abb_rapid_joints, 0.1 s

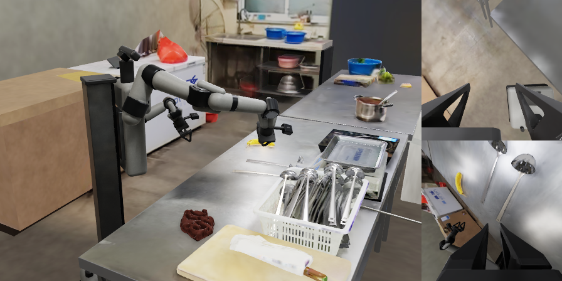R joints -64 57 -55 -59 125 71 2, 521 -328 178, 27 54 -80, -28 -75 -60, 22. L joints 17 34 17 -140 46 89 19, 434 301 22, 45 11 -88, -9 -98 -16, 89. Torso joints 570. Base. Camera -492 -1806 836, 43 84 -34, 89 -45 0
T_ROB_R: MoveAbsJ [-63.5,57.5,-55.1,-58.7,124.8,70.8,1.6], vmax, fine, tool0;
T_ROB_R: g_MoveTo 22.1;
T_ROB_L: MoveAbsJ [16.7,34.4,16.6,-140.4,45.8,89.2,19.4], vmax, fine, tool0;
T_ROB_L: g_MoveTo 89.0;
Set_torso [569.8];
Set_base [0.0,0.0,0.0];

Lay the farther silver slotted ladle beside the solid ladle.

Stop;
